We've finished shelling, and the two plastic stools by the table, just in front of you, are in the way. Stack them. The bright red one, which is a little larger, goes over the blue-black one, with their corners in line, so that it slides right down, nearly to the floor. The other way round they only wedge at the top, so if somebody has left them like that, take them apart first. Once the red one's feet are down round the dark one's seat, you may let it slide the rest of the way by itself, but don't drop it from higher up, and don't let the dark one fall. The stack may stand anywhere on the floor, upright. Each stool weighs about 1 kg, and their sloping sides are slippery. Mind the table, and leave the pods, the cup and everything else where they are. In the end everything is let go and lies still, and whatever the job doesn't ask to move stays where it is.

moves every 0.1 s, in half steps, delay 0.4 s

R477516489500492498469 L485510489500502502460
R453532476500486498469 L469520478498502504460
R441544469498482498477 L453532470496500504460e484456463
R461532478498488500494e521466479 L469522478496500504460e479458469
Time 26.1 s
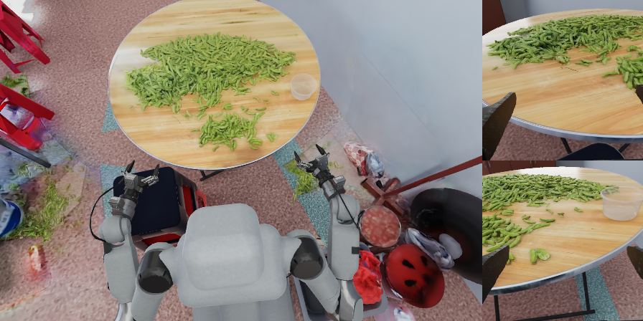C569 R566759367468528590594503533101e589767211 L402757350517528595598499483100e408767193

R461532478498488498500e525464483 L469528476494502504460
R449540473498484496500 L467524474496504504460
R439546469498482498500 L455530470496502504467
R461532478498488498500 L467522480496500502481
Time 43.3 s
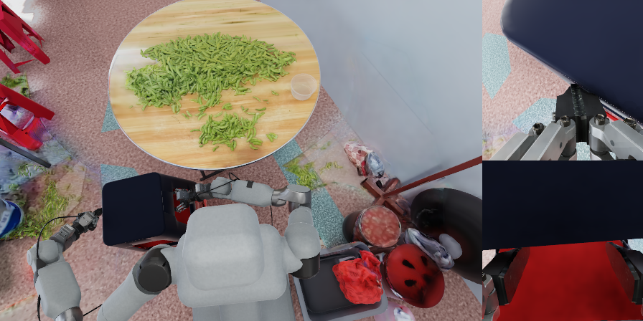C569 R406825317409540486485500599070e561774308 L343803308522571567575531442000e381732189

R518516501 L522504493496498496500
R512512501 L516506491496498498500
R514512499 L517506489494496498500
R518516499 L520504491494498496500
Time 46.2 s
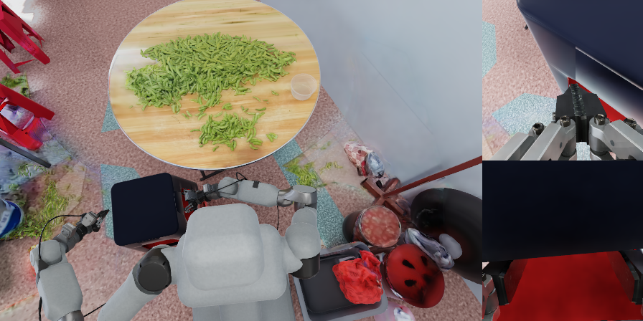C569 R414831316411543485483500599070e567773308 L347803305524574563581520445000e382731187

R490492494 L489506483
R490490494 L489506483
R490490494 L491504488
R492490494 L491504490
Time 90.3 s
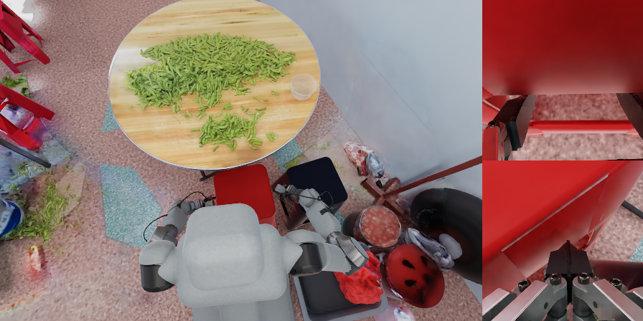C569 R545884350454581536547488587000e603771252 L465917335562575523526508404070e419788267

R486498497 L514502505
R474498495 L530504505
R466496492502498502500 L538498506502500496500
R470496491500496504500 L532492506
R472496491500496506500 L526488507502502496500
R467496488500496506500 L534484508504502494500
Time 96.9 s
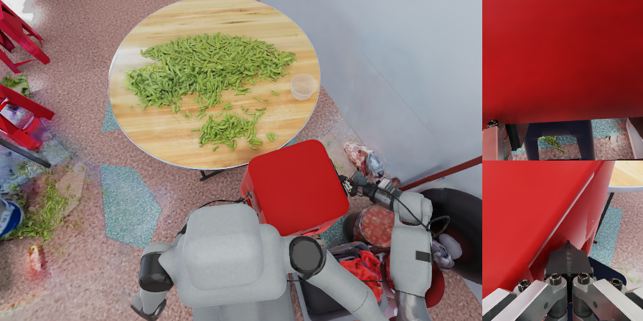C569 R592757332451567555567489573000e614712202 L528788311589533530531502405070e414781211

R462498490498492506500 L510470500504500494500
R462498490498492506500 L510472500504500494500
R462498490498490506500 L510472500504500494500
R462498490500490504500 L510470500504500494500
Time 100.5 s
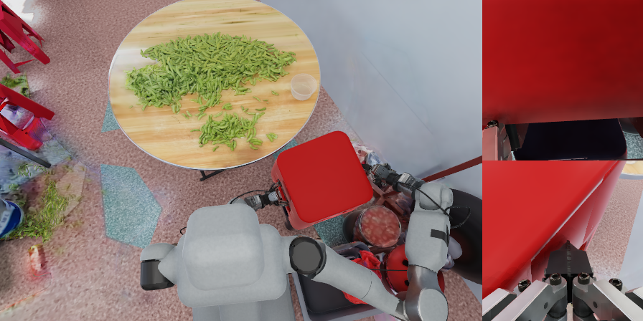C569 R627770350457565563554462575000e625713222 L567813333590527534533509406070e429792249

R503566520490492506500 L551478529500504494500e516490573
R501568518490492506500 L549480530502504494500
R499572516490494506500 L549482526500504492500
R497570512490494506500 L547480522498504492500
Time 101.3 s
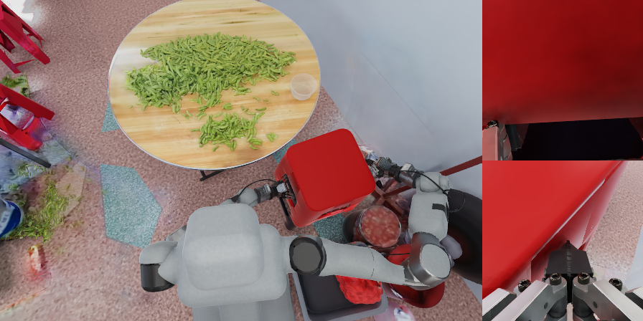C569 R639791363454567559556471577000e632710247 L576829343589535530531503405070e436790267

R480538495494492502500 L538458510504502490500
R480532495494492502500 L538452508502502490500e510488535
R476526495494490504500 L536450508502502490500e506486538
R472526495494490504500 L531450514506502490500
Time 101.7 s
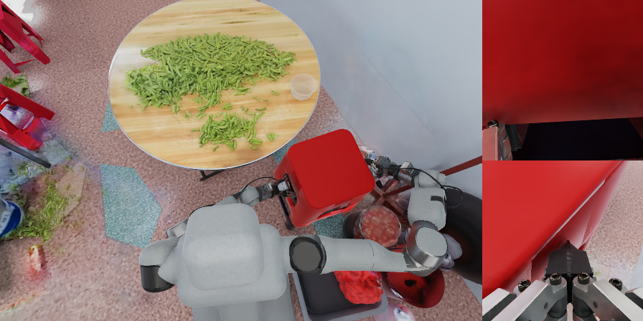C569 R641796365453567557557473578000e633708256 L577832345589536529531502405070e436789272

R470528491494490504500 L532454510506502490500
R472526491494490504500 L534454508504502490500
R474524493494490502500 L536448508505502488500e511488531
R472518491494490502500 L534444506505502488500e507488528
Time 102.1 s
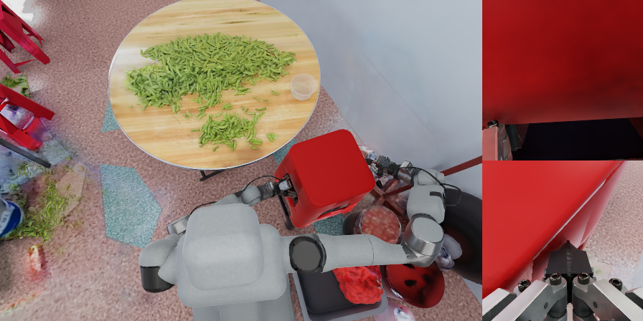C569 R643800366453567557557474578000e632707262 L579834346588537529531501405070e437788276

R469514488496490502500 L530444507506502490500
R466510490496490504500 L530442507504502490500
R464510490496490504500 L530442505504502490500
R466510490496490502500 L530442505505502488500
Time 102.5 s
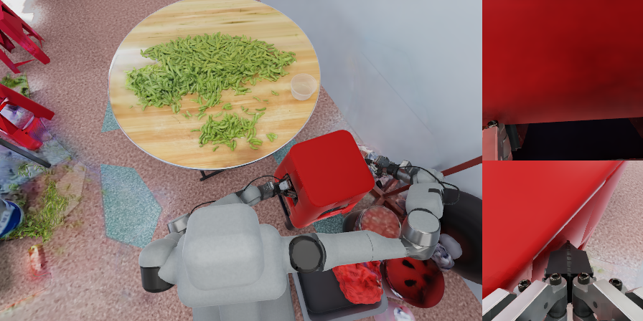C569 R644803367453568556557475578000e632706267 L579836346588537528530500405070e437787279

R467510488496490502500 L530442505505502488500
R464508492498492504500 L530440505505502488500
R464508492498492504500 L530442505505502488500
R464508492498492504500 L530442505505502488500
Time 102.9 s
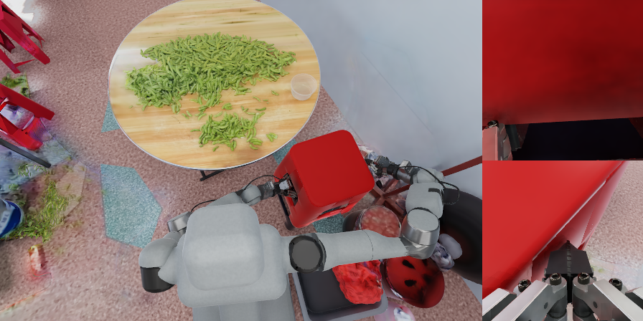C569 R644803367453568555557476579000e632706267 L579836346588538528530500405070e436786280

R464508492498490504500 L530442505505502488500
R464506492498490504500 L530442505505500488500
R464508490496490504500 L530440505507500488500
R464508490496490504500 L530440505506502490500
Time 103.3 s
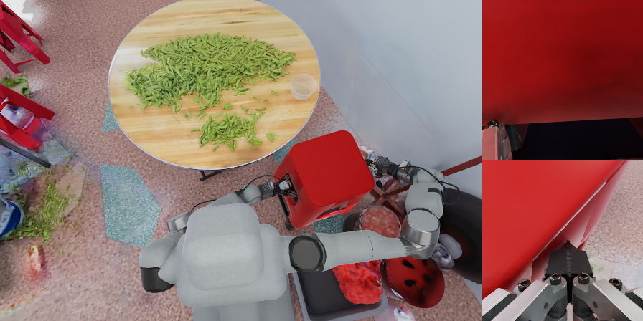C569 R644803367453568556557475578000e632706267 L579836346588538528530500405070e436786280

R464508492496490504500 L530440505505502488500
R466508492496492504500 L532440506505502488500
R466508492496492502500 L532440506505502488500
R464508492496490502500 L530440505505502488500
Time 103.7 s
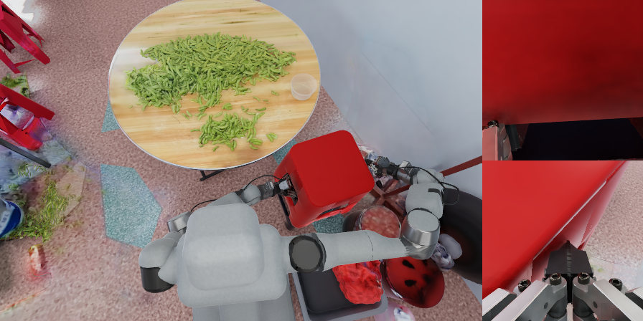C569 R644803367453568556557475578000e632706267 L579836346588538528530500405070e436786280

R462504494498490504500 L530440505505500488500
R464506494498490506500 L530440505505500488500
R464506494498490504500 L530440505505500488500
R466510490496490502500 L532440504505502488500
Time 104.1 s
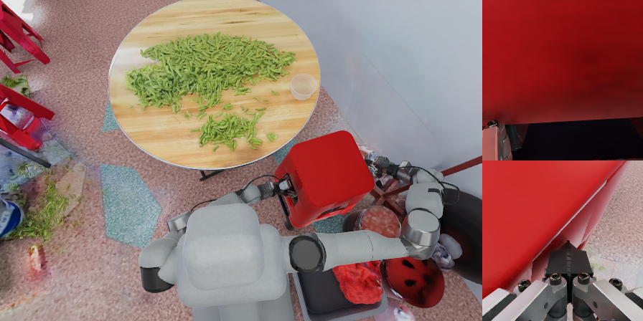C569 R644804366453569555557476579000e632706267 L579836346588538528530500405070e436786280

R464508490498492504500 L532440504505502488500
R464506492498492504500 L530440503505502488500
R464506492498492504500 L530440505505502488500
R464506492498490504500 L530440505505500488500
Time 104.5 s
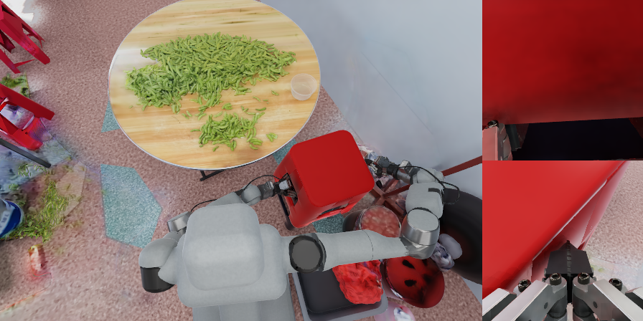C569 R644803367453569555557475579000e632706267 L579836346588538528530500405070e436786280

R464506492498490504500 L530440505505500488500
R464508492496490504500 L530440505505502488500
R466510490496490504500 L530440503505502488500
R466510492496490504500 L530440505505502488500
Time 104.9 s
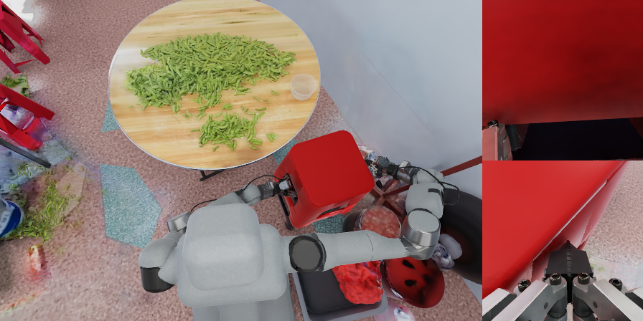C569 R644803367453568556557475578000e632706267 L579836346588538528530500405070e436786280

R464510492496490502500 L530440505505502488500
R464508492496490502500 L530440505505500488500
R464506494498492504500 L530440505505500488500
R464506494498492506500 L530440505505500488500
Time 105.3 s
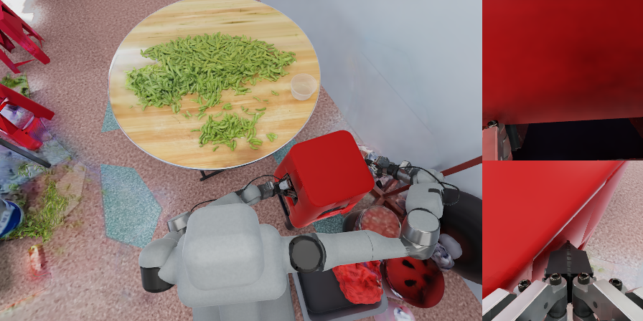C569 R644803367452568556557476578000e632706267 L579836346588538528530500405070e436786280

R464506492498492504500 L530440505505502488500
R466508490496490502500 L532440504505502488500
R464506492498490504500 L530440505505502488500
R462506494498490504500 L530440505507500488500
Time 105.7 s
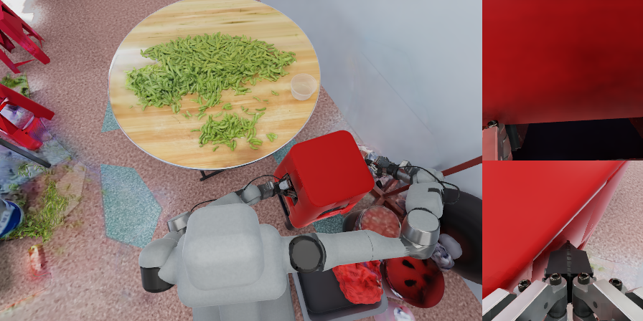C569 R644803367453568556557476578000e632706267 L579836346588538528530500405070e436786280

R464508492498490504500 L530440505507500488500
R464508492496490504500 L530442505505502488500
R464508490496490504500 L530440503505502488500
R466510490496490504500 L530440503505502488500
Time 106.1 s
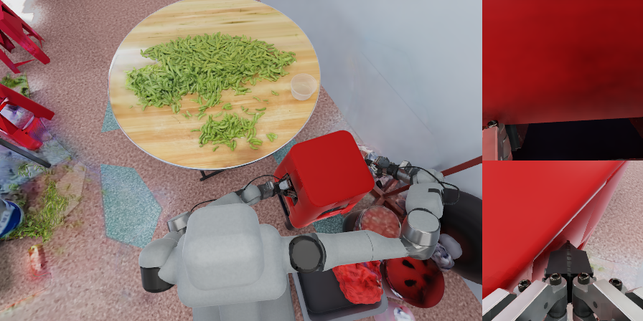C569 R644803367453568556557475578000e632706267 L579836346588538528530500405070e436786280

R466508492496490504500 L530440503505502488500
R466510492496490502500 L530440503505502488500
R464508492498492502500 L530440505505500488500
R464506494498492504500 L530440505505500488500
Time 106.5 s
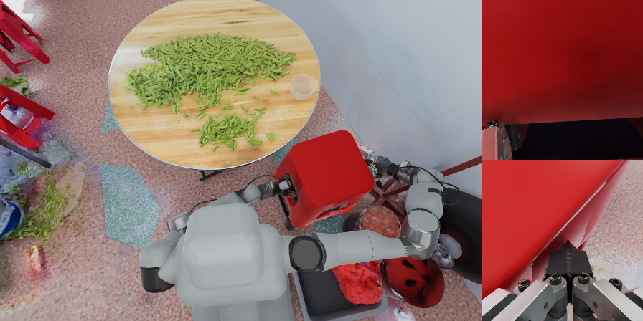C569 R644803367453568556557475578000e632706267 L579836346588538528530500405070e436786280

R464504492498492506500 L530440505505500488500
R464508490496490504500 L532440504505502488500
R466510490496490502500 L532440504505502488500
R466510490496490502500 L532440504505502488500
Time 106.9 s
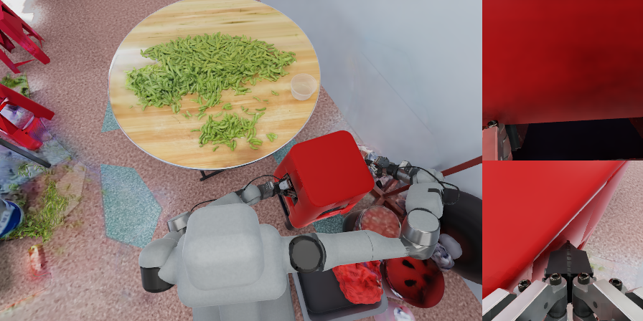C569 R644803367453568556557475578000e632706267 L579836346588538528530500405070e436786280

R464508492498490504500 L530440505505500488500
R464508492498490504500 L530440505505500488500
R466508492496490504500 L532440504505502488500
R466510490496490502500 L532440504505502488500
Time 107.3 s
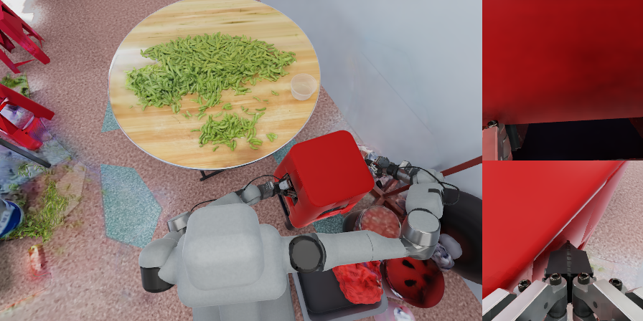C569 R644803367453568556557475578000e632706267 L579836346588538528530500405070e436786280

R466510490496490502500 L532440504505502488500
R464508492496492504500 L532440504505502488500
R464506492498492504500 L530440505505500488500
R464506492498492504500 L530440505505500488500
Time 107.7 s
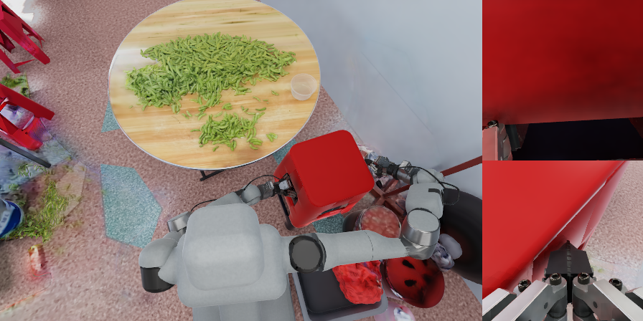C569 R644803367453568556557475579000e632706267 L579836346588538528530500405070e436786280

R464506492498490504500 L532440506505500488500
R464506492498490504500 L532440506505502488500
R464508492498490504500 L530440503505502488500
R466510490496490504500 L532440504505502488500
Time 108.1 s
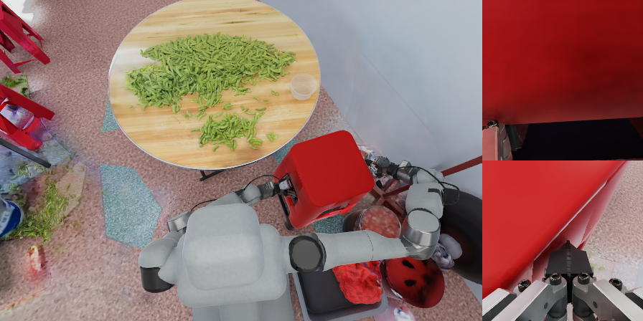C569 R644803367453569556557475578000e632706267 L579836346588538528530500405070e436786280

R466510492496490504500 L532440504505502488500
R466508492496490504500 L532440504505500488500
R466508492496490502500 L532440504505500488500
R466508492496490502500 L532440504505502488500
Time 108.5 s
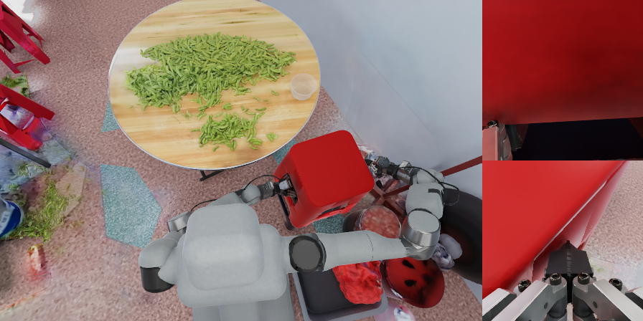C569 R644803367453568556557475578000e632706267 L579836346588538528530500405070e436786280

R464508492498492504500 L532440504505502488500
R464506492498492504500 L532440504505502488500
R464506492498492504500 L532440504505502488500
R476504499498492504500 L504454498504500492500
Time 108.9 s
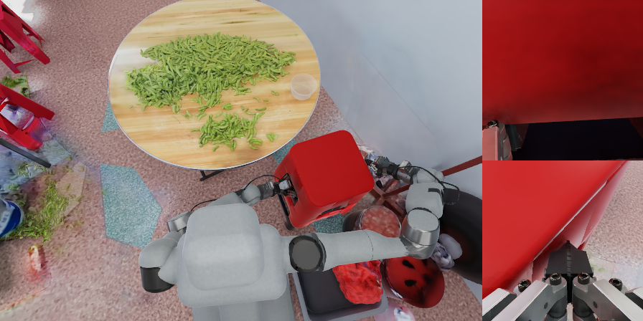C569 R644803367453569555557476579000e632706267 L579836346588538528530500405070e436786280

R486500503500494502500 L478466491504500494500
R496500506 L471478489502500494500
R511494511502502500500 L463498482500500496500
R519492515502504498500 L453506480498500498500
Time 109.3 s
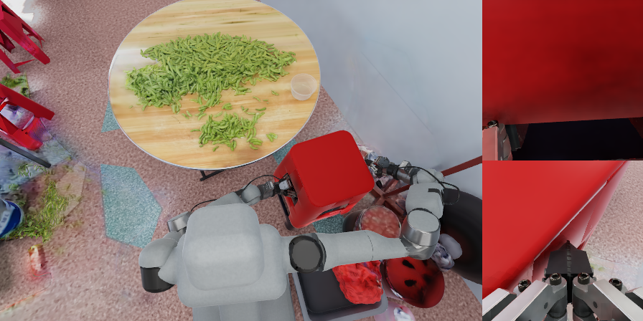C569 R644803366452568555557476579000e632706267 L579836346588537528530500405070e435786280

R515494511 L461502480498500498500e456496492
R517476511 L461484478e450492492
R518464507 L453478476500502502500
R517460511 L461470486
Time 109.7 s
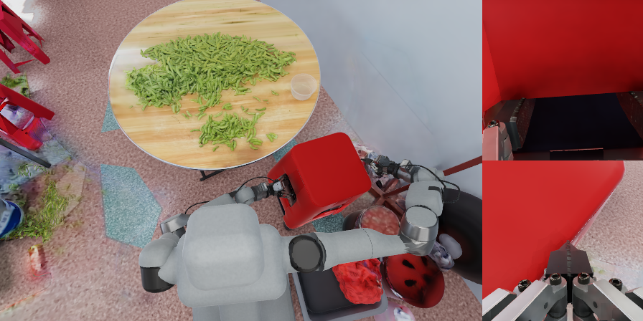C569 R645803368452568555556475579000e632706270 L569837345588537529530501405070e427786277

R517456511 L465444486
R520448509 L459424484
R515462511 L475442489
R508482508 L498472492
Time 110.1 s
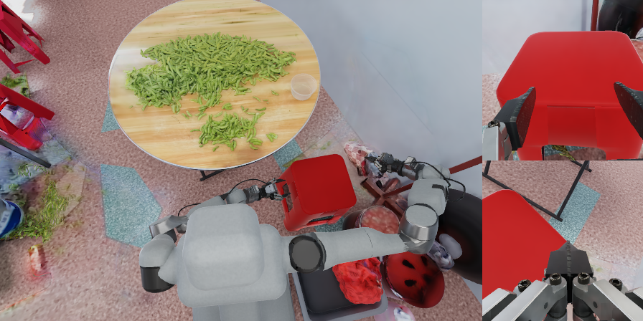C569 R647798369452569555556476579000e631706270 L561834341588538528530501405070e418784275

L504496494
L502498496
L502500496
L502500496
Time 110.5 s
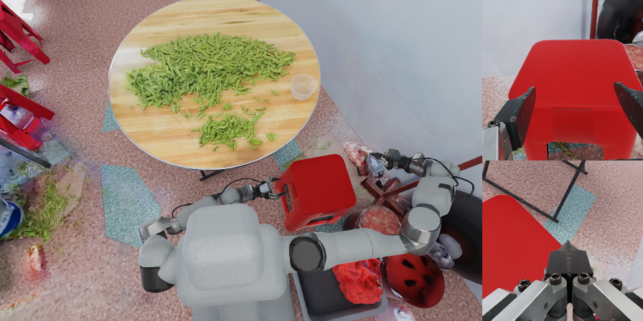C569 R651791370452568555556475579000e632706269 L555824340588537528530501405070e409782274

hold
hold
hold
hold
R486470495502500500540 L488470495
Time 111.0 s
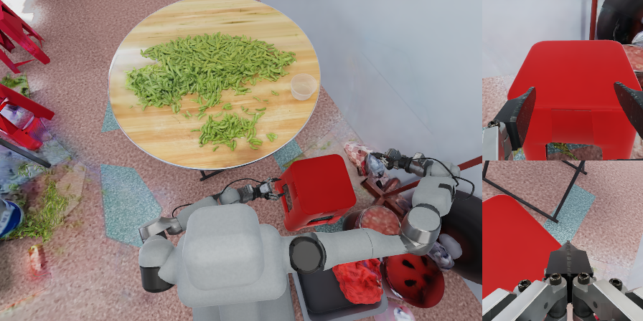C569 R651791370452568556556475579000e632706269 L555824339588537528530501405070e409782273

R474440493502500500540 L476440493
R466414500506502502540 L470420493
R460410504506500502540 L470416495
R472442507506498502531 L482446499
R488476507504498502519 L492474506
R498498500500500500506 L496496508
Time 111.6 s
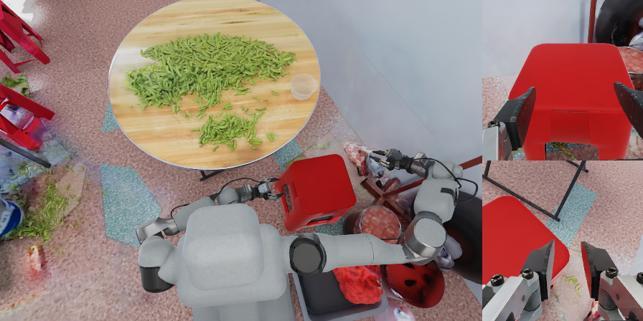C569 R648783368454570555557476579039e632708260 L551816337588538528530500405070e406781272

L496498508
L496498508
L496498508
L498498506
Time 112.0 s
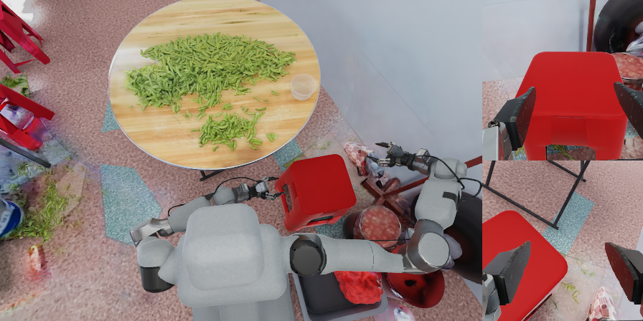C569 R645776368453568556557475579069e632710254 L550810336589537528530500405070e402779272

hold
hold
hold
hold
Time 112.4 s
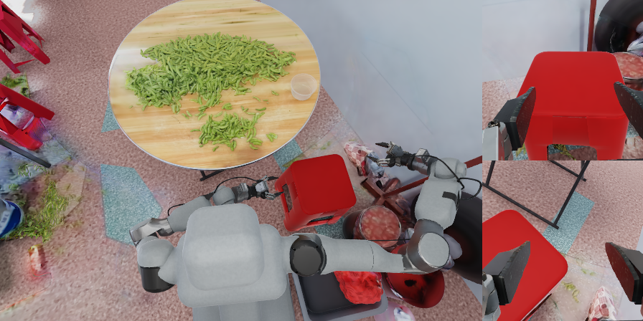C569 R644776368453568556557475579069e632710254 L549809337588537528530500405070e402779272

hold
hold
hold
hold
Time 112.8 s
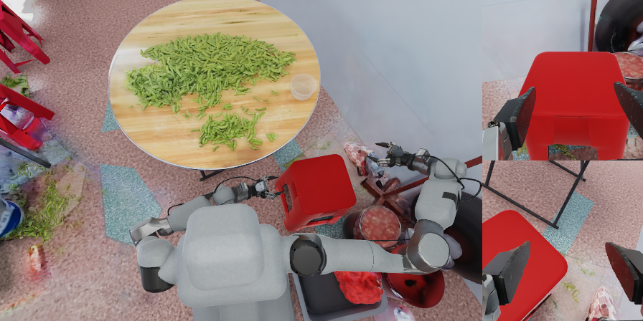C569 R645776368453568556557475578069e632710254 L549809337588537528530501405070e402779272

hold
hold
hold
hold
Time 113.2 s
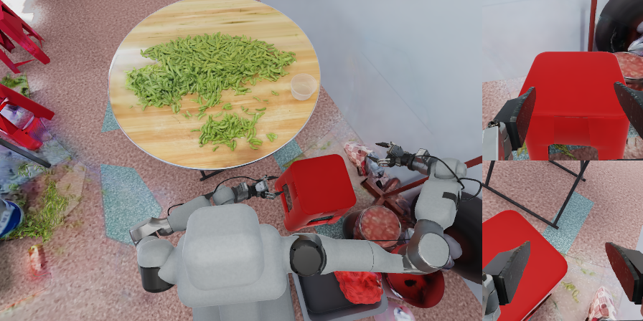C569 R645776368453568556557475578069e632710254 L549809337588537528530501405070e402779272

hold
hold
hold
hold
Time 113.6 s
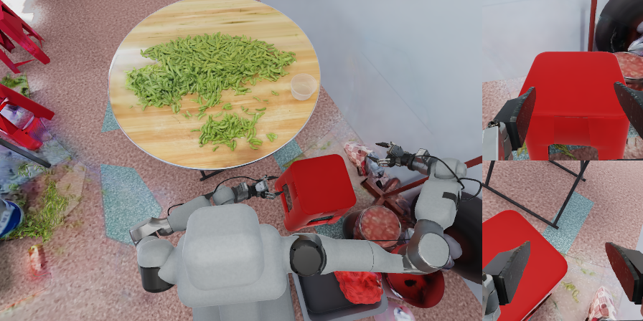C569 R645776368453568556557475578069e632710254 L549809337588537528530501405070e402779272

done
